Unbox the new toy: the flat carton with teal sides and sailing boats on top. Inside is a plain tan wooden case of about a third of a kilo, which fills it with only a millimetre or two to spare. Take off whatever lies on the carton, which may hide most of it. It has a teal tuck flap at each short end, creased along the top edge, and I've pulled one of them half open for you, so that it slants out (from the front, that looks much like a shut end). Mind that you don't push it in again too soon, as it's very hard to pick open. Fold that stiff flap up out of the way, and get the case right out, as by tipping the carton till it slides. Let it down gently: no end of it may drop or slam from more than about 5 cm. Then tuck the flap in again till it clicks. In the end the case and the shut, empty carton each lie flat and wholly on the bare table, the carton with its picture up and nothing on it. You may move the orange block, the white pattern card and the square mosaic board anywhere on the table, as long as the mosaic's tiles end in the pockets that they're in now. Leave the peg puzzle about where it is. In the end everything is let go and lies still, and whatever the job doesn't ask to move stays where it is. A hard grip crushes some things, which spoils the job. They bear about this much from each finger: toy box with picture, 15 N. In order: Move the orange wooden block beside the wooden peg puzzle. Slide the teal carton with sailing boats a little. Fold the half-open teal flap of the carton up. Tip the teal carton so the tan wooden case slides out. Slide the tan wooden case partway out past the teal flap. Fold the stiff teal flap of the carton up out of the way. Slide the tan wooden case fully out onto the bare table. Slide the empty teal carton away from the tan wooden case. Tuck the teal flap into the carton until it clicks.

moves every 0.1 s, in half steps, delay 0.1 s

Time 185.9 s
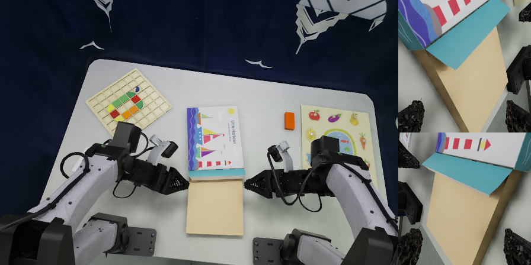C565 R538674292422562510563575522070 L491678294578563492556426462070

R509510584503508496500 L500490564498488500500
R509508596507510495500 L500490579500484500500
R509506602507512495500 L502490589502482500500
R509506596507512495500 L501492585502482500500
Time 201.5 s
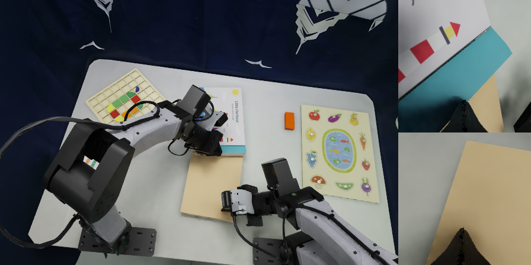C565 R519688277423564496494500600000 L519683318562578487568439459000

R534548479488504471500 L495510567519496506500
R534548479488504471500 L493512557517498506500
R534548479488504471500 L497506539510500503500
R534548479488504471500 L503498526508504501500
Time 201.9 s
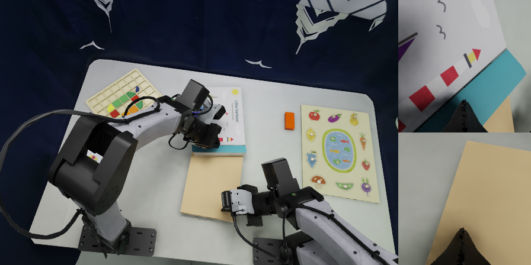C565 R519688277423564496494500600000 L518685324559580494572444458000

R534548479488504471500 L505496520506504499500
R534548479488504471500 L504498518504504499500
R534548479488504471500 L504498518
R534548479488504471500 L502498514
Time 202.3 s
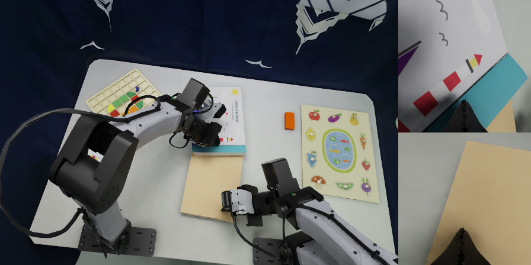C565 R519688277423564496494500600000 L519684326559580495571445456000

R534548479488504471500 L499500506
R534548479488504471500
R534548479488504471500 L499502494
R534548479488504471500 L499502494
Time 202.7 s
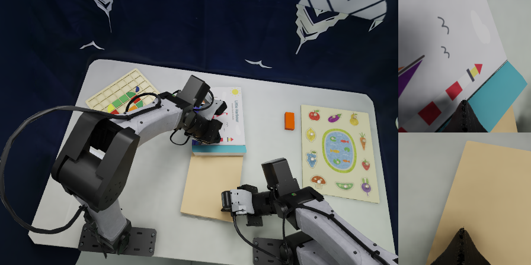C565 R519688277423564496494500600000 L519684328559580496570446454000

R534548479488504471500 L497502494
R534548479488504471500 L499502494
R534548479488504471500 L499502496
R534548479488504471500
